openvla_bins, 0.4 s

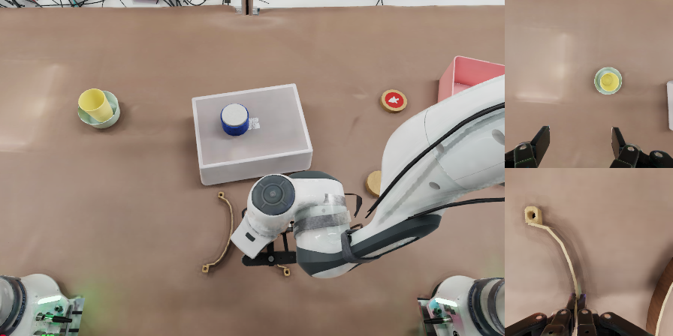R 32 172 839, 0 38 93, -100 8 -3, 2. L -554 -335 534, 0 36 93, 100 -3 1, 67. Camera 867, 0 -37 -93

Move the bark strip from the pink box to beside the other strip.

128 128 127 128 128 128 68 128 128 128 128 128 128 203
